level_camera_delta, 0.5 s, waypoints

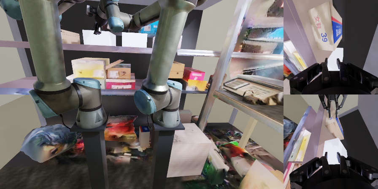R -328 -102 932, -56 45 70, -10 -87 48, 38. L -563 -105 909, 29 39 87, 11 -92 37, 37. Camera -2, 2 36 93, 100 -5 0

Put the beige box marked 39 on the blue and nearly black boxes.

R324544482503495508499 L320543489510497491501
